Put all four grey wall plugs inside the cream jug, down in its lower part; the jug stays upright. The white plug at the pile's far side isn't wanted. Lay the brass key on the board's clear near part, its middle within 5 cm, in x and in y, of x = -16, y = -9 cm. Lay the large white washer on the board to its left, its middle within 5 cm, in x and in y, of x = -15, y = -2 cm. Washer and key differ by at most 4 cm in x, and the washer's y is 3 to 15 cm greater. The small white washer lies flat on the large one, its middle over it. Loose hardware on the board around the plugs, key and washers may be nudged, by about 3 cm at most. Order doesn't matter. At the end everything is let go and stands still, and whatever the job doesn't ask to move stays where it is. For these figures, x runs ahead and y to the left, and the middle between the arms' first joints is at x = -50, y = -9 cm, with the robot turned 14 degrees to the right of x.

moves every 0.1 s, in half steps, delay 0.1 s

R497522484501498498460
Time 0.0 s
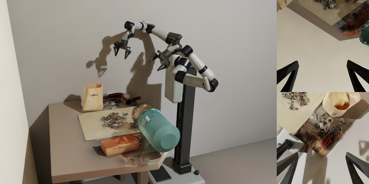C520 R463600724473596487415483549089e524549787 L523597640425561474559543432089e621628637

R496546469504494495460
R494564457506494494460
R492568459506494494465e473506452
R493566455506494494481
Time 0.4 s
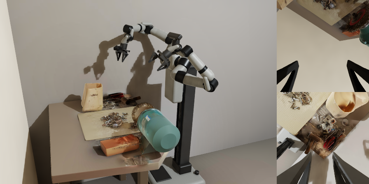C520 R463609718477597489413485546033e520550783 L523597640425561474559543432089e621628637

R498538470503494497494
R496536469503494497500
R491550467504496495500
R490568456506494494500
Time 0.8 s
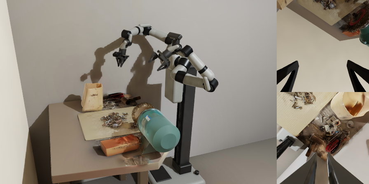C520 R462617714481598491411487544019e517552777 L523597640425561474559543432089e621628637

R496544469505494498500e486506461
R492546480505496498500e489508466
R488550474503496497500
R488566468504496495500
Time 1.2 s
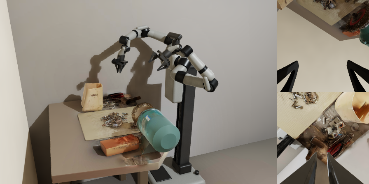C520 R460628708484599494409488541019e512555769 L523597640425561474559543432089e621628637

R501548475502496494500
R493548485503496497500
R484558490503498497500
R485578488503498492500
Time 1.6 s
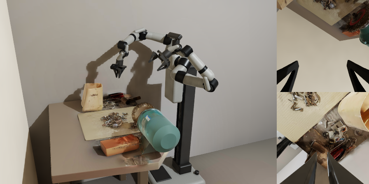C520 R458638703487599496408490539019e507560764 L523597640425561474559543432089e621628637

R498554489502498494500
R493550495501500496500e490520481
R485558499501500496500e486526480
R487576502503500492500
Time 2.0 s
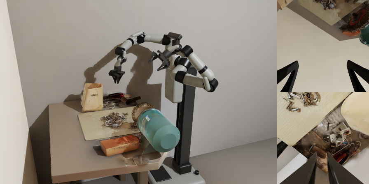C520 R456649703490599497408492539019e503566760 L523597640425561474559543432089e621628637

R496552501
R493550502
R487558502501500498500
R485578507502502494500
